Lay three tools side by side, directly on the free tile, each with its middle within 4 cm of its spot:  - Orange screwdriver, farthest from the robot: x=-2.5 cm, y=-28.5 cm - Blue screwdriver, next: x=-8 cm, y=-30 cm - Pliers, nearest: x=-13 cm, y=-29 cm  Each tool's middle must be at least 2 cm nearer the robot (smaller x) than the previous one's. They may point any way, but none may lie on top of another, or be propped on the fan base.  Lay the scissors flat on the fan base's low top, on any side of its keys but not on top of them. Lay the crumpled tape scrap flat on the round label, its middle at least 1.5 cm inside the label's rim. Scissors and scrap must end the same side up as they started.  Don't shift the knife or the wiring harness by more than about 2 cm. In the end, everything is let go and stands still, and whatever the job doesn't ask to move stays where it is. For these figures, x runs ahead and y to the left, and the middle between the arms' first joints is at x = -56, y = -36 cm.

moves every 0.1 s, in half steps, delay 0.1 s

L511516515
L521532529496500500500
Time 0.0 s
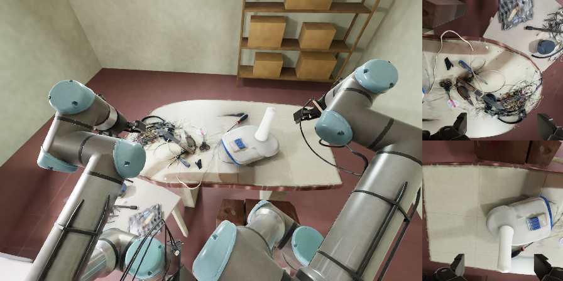C549 R581623381499588548400501496088 L415626370496588547400499494088

L543562558492500500495
L560590583488498499495
L577614606484498499491
L591630620480496497491
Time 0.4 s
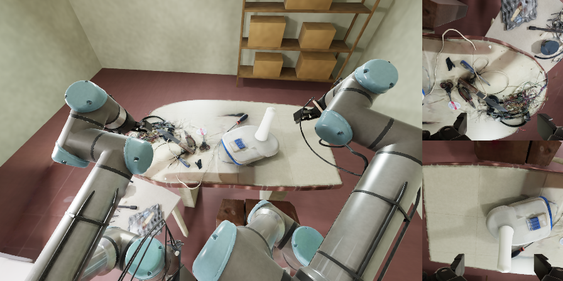C549 R581623381499588548400501496088 L422635380496590543400499494083

L596640630478496497490
L600646635476496497492
L602650635474496497491
L604652637472496497492
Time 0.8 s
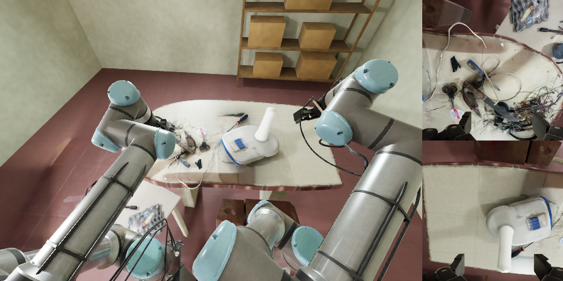C549 R581623381499588548400501496088 L433653396497594534400499492076

L604650637472496497490
L604650637472496497492
L604650637472496497490
L606650639472496497492
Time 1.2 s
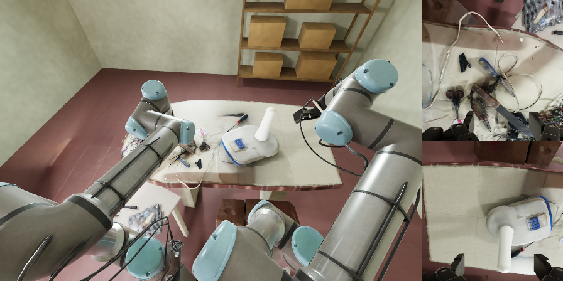C549 R581623381499588548400501496088 L446670412497597523400500490067

L606652639472498497491
L606652639472498497493
L604652639474498497491
L604652639474496497493
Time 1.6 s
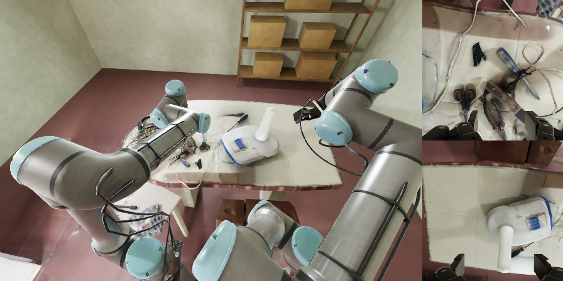C549 R581623381499588548400501496088 L457686427498599513401500489061

L600646633478496497491
L594640626480496497492
L579618604484498497493
L564596585488498499495
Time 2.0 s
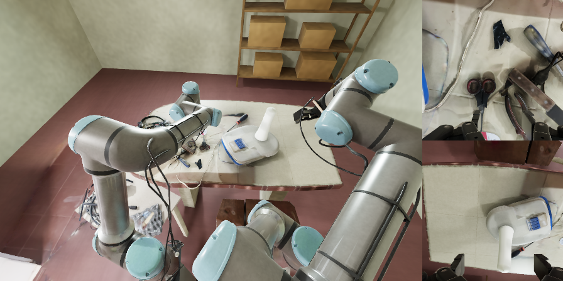C549 R581623381499588548400501496088 L470705444500600503401500488053

L544566556492500500500
L527540533
L515522519
L508512508
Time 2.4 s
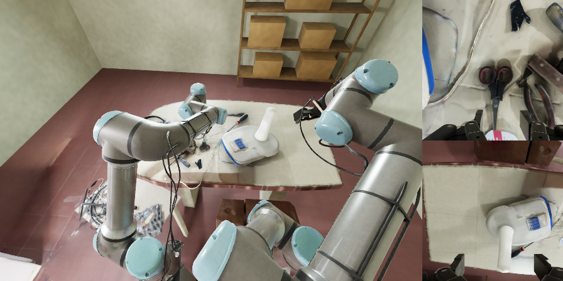C549 R581623381499588548400501496088 L474710449500600500401500488050

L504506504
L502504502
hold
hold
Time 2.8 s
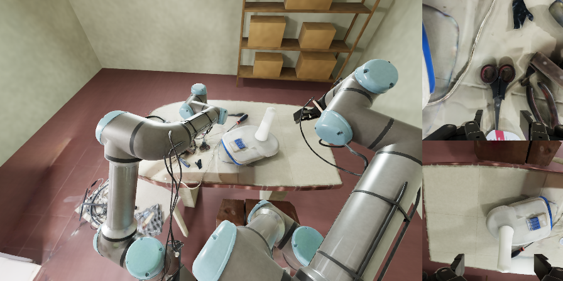C549 R581623381499588548400501496088 L474711450500600500401500488050

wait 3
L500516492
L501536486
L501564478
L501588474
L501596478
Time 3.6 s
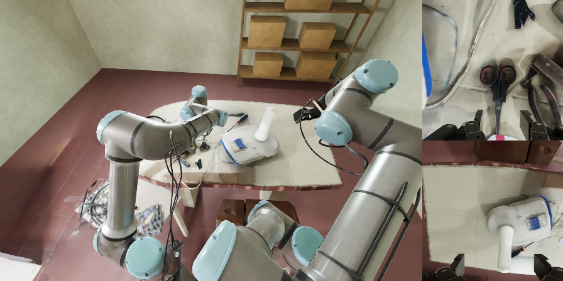C549 R581623381499588548400501496088 L474716448500600500401500488050

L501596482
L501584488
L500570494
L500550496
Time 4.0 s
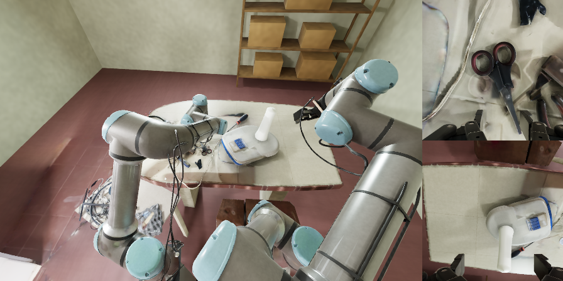C549 R581623381499588548400501496088 L474727446500600500401500488050

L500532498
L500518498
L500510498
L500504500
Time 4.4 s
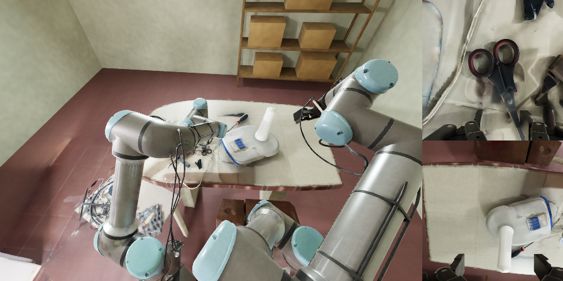C549 R581623381499588548400501496088 L474731446500600500401500488050

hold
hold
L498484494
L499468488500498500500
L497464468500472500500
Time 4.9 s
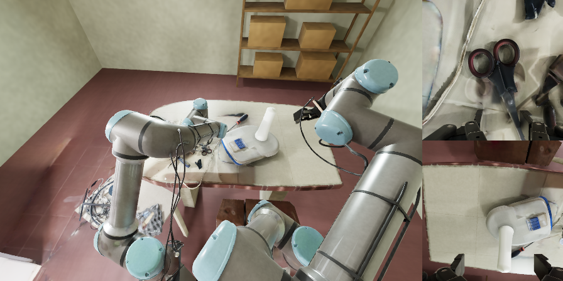C549 R581623381499588548400501496088 L474731446500600500401500488050

L498464450500446500500
L499480438500434500500
L499498432500428500500
L500516448500446500500
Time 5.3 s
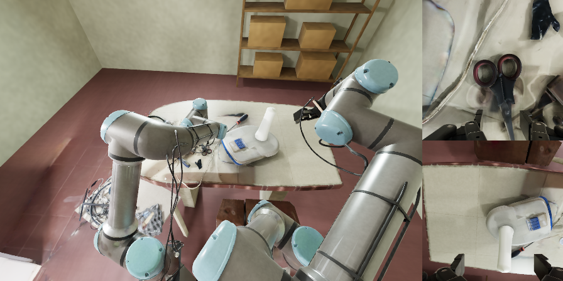C549 R581623381499588548400501496088 L474728440500600499405499467050

L500526466500464500500
L501522482500480500500
L500514492502490500500
L500508496
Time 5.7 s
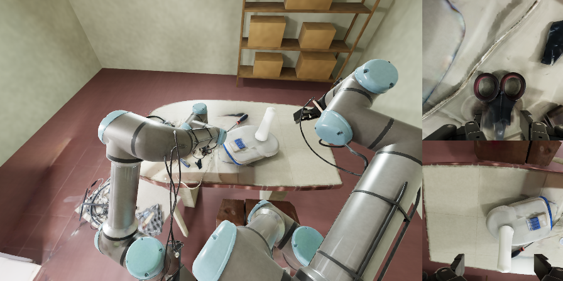C549 R581623381499588548400501496088 L474730436500600500411499454050

L500504498
hold
hold
hold
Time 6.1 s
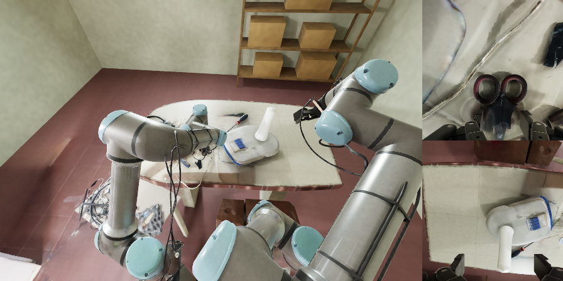C549 R581623381499588548400501496088 L474731435500600500412500453050

hold
L500498500500500500460
L500498500500500498460
L500498500500500498460
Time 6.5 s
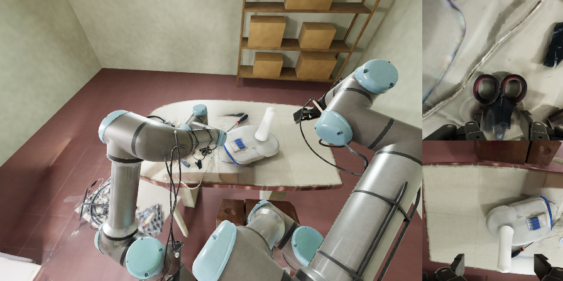C549 R581623381499588548400501496088 L474731435499600500412500453046

hold
L500498500500500500460
L498498500500500500467
L498478500500500500467
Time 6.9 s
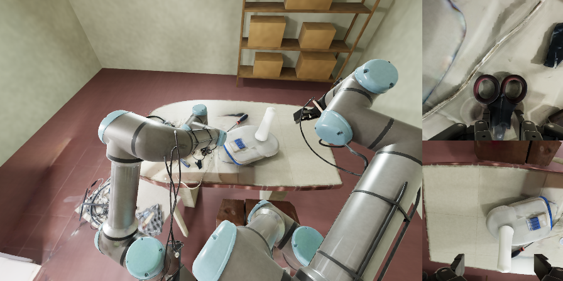C549 R581623381499588548400501496088 L474731435500600500412500453033

L498456500500500500467
L512418493500504500490
L529384485500506500490
L566376463500532500490
